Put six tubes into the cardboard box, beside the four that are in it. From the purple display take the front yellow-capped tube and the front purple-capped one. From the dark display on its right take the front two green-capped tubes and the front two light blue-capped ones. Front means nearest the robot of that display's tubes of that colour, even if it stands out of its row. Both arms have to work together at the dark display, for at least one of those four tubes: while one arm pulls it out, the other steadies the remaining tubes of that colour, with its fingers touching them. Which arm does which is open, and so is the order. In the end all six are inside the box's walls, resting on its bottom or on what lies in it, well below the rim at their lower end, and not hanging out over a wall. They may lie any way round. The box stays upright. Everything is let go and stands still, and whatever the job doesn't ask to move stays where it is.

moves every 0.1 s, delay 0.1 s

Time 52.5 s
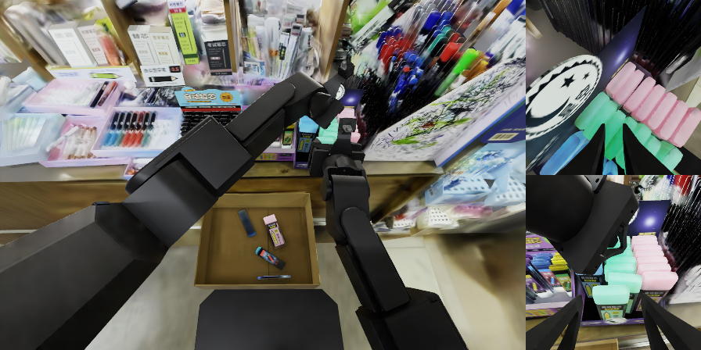C560 R539611340506537593600501494058e569609228 L544614363552576540561500421017e459578294

R500513507 L498506500
R501512507 L498506500
R502509508 L498506500
R502505508 L498506500
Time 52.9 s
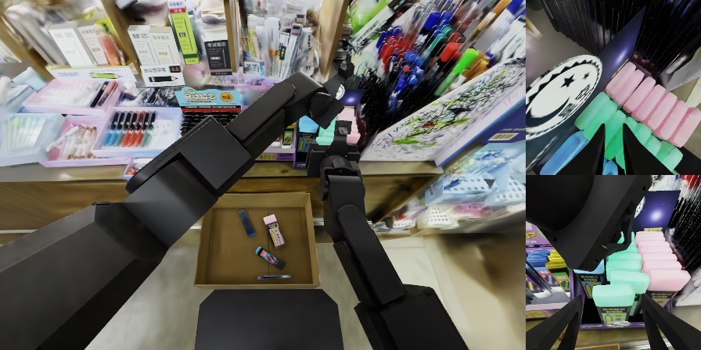C560 R538615342504537593600501495058e569609229 L544614363552576540561500421017e459578294

R502501506 L498506500
R502500504 L498505500
R501500502500500501495 L498505501
R501500502500500501495 L498505501
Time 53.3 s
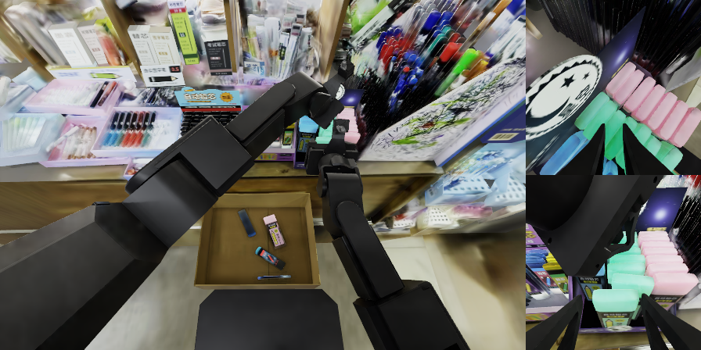C560 R538616344504537593600501496056e569609231 L544614363552576540561500421017e459578294

R502499502500501500491 L498506500
R503499501500501500491 L498506500
R502499501500501500491 L498506500
R503499501500501500491 L498506500
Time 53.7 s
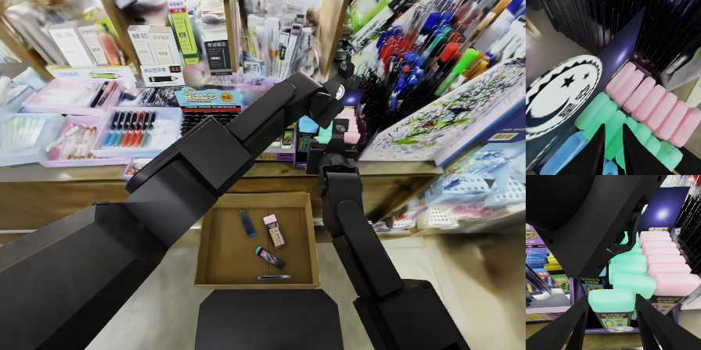C560 R538616344504537593600501496046e569609231 L544614363552576540561500421017e459578294

R502499501500501500495e503500502 L498506500
R502499501500501500495 L498505501
R500499501500499500495 L498505500
R500501500500499500506 L498506500
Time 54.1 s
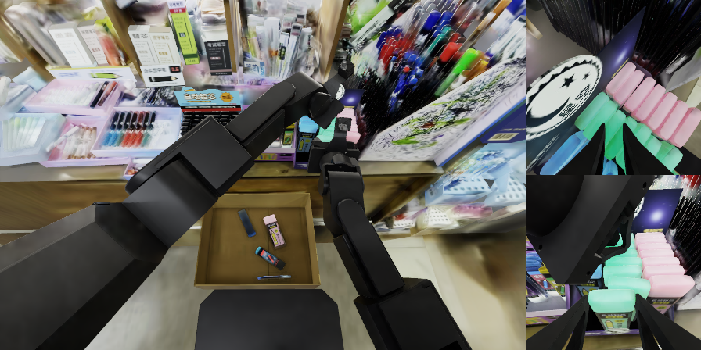C560 R539615344505537593600501495045e569609232 L544614363552576540561500421017e459578294

R500497498 L498506500
R500493496501500500500 L498505500
R499481490508500500500 L498505500
R498471484514500499500 L498505501
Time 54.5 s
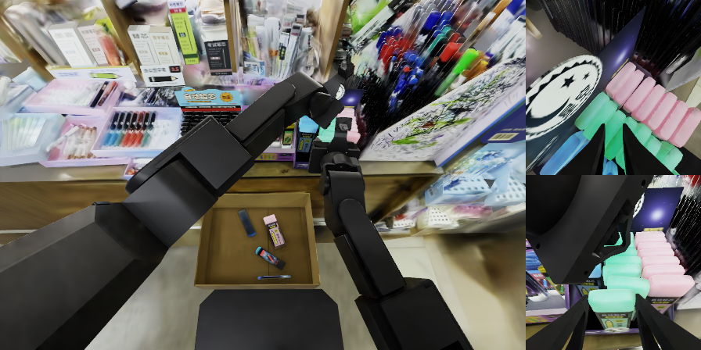C560 R540613344505534594600501494045e570609230 L544614363552576540561500421017e459578294

R496469478513499499500 L498505501
R495469478511499500500 L498506500
R495470475503499501500 L498506500
R494478471495499501500 L498506500
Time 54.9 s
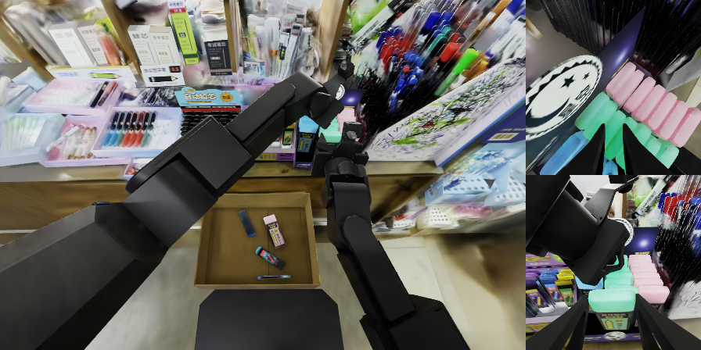C560 R539603336506524597600500494045e570609224 L544614363552576540561500421017e459578294

R495482478497499501500 L498506500
R494492481493499502500 L498506500
R494500482488499501500 L498506500
R493498484491498502500 L498505501
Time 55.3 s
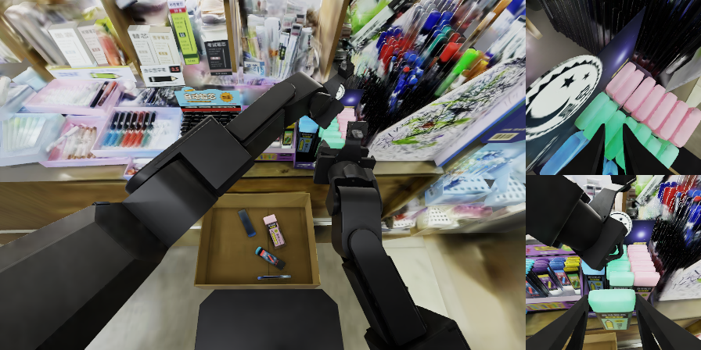C560 R539601329506537593600499494045e570609221 L544614363552576540561500421017e459578294

R493498487494498502500 L498505501
R493501489494499502500 L498506500
R493502490495499502500 L498506500
R493502491496499502500 L498506500
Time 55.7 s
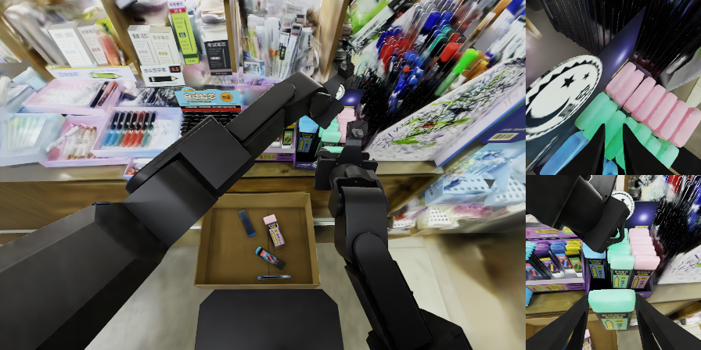C560 R538603325505546589600499495045e570609220 L544614363552576540561500421017e459578294

R493502490495499502500 L498506500
R493502490495499501500 L498506500
R493500492497499502500 L498506500
R492498494 L498505500
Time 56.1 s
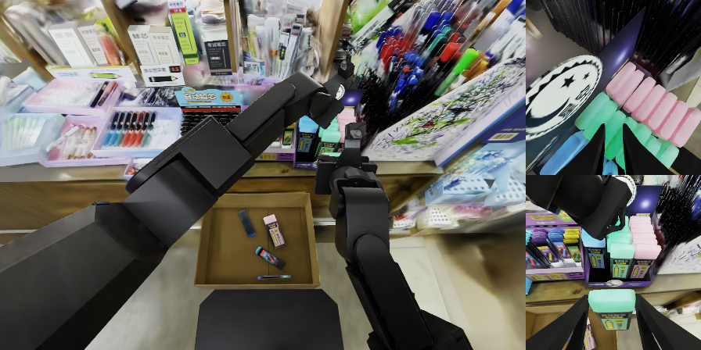C560 R538605323505552585600498496045e570609220 L544614363552576540561500421017e459578294

R493498495 L498505500
R493498496 L498505501
R493498496 L498505501
R493498496 L498506500
R493498496 L498506500
R494498497 L498506500
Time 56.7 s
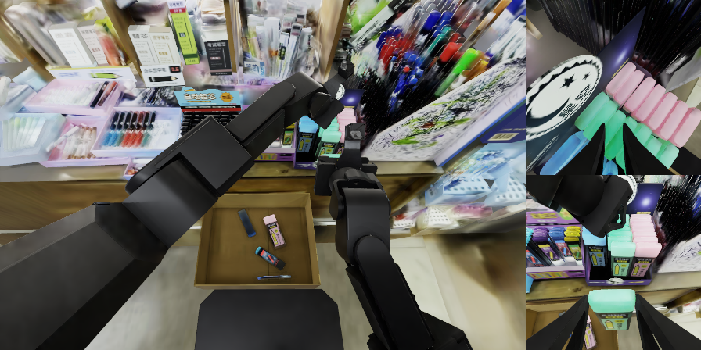C560 R537605322504553585600499496045e570609220 L544614363552576540561500421017e459578294

R496499499 L498506500
L498506500
L498505500
L498505500
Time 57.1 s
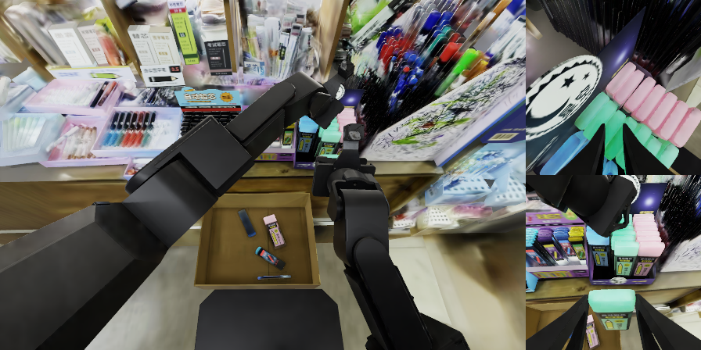C560 R536604322503553585600501496046e569609219 L544614363552576540561500421017e459578294

L498505501
L498505501
L498506500
R498512493494500500500 L498502500
R497524486488499500500 L498497501
R497531484487499500500 L494489499
R498533486489499500500 L491481497
R499536487489499499500 L482476493503497497500
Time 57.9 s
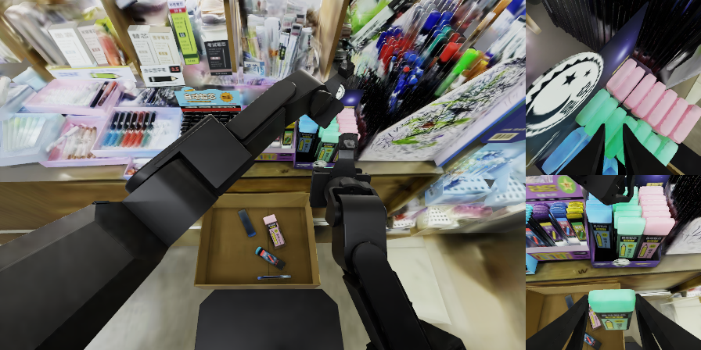C560 R534613316501564577600502497045e568609216 L542612362549579538561500421017e457579293

R500538487489500498500 L476474491506493495500e470513488
R500538488489500498500 L475484487508489494506e472521479
R499538488489500499500 L478492485509487495506
R499538488489500499500 L485495483509487494508
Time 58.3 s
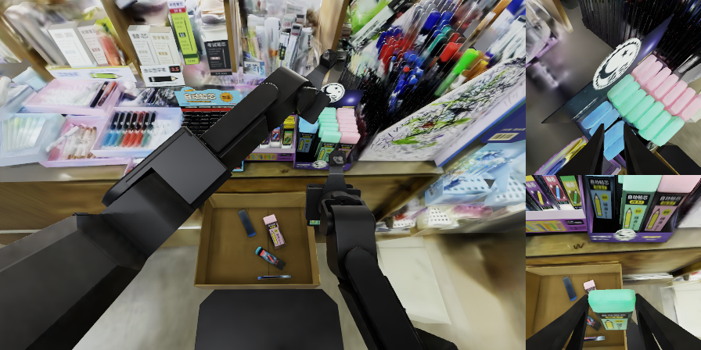C560 R533625312500574567600501498045e568608213 L531607361543573554575504434021e449584288

R500538488489500499500e504500499 L486493485510487493506
R500539490490500499500e504500501 L481493489510485493508
R501539491491499498500 L479495489509484493505
R501539492491499498500 L480496489509484493507
